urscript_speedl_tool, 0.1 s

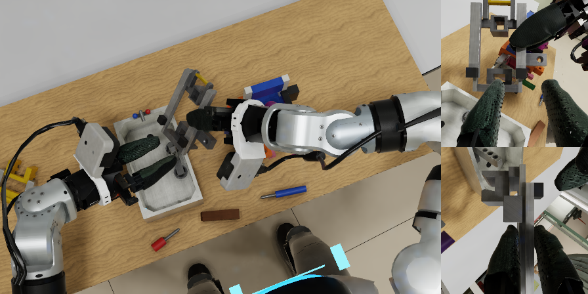R -32 748 244, -73 62 28, -68 -70 -21, 12. L -85 752 193, 80 31 52, 60 -35 -72, 33. Camera 951, 0 97 26, 100 0 0

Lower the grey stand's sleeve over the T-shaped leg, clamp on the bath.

speedl(in_tool([0.000, 0.000, 0.000, 0.00, 0.00, 0.00]), a=5) # right
rq_move(255) # right
speedl(in_tool([-0.001, 0.001, 0.054, 0.00, 0.00, 0.00]), a=5) # left
rq_move(137) # left
